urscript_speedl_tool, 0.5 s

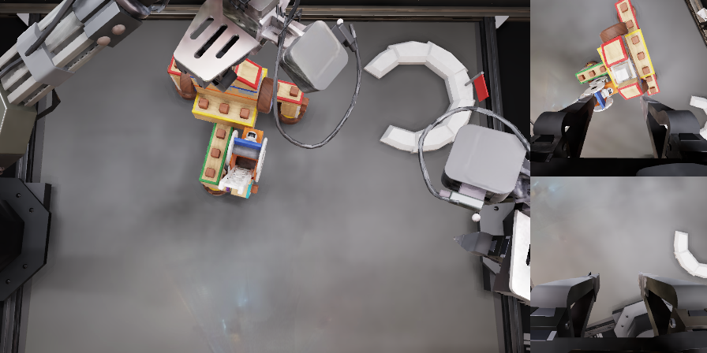R 219 425 14, -25 97 2, 38 8 92, 39. L -32 452 201, -4 99 -12, 60 12 79, 55. Camera 712, 0 99 14, 100 0 0

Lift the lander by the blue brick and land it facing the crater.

speedl(in_tool([0.000, 0.000, 0.000, 0.00, 0.00, 0.00]), a=5) # right
rq_move(78) # right
speedl(in_tool([0.025, 0.017, 0.039, -0.18, 0.04, -0.65]), a=5) # left
rq_move(0) # left
